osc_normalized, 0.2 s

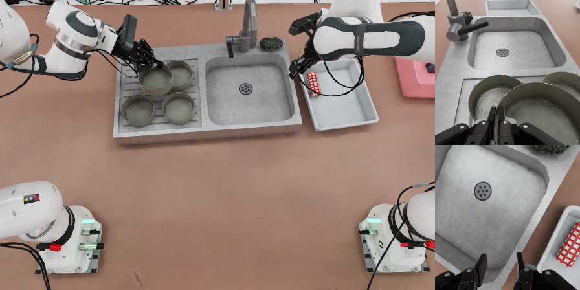R 496 -235 185, -1 24 -97, 55 -81 -20, 43. L 548 245 169, -3 -76 -65, -100 2 3, 8. Camera -99 33 1037, 36 1 -93, 0 -100 -1

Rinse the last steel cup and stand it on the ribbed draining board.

[0.103, -0.140, -0.042, -0.052, 0.080, -0.148, 0.05, 0.076, 0.163, 0.006, -0.005, 0.001, 0.004, 1.00]
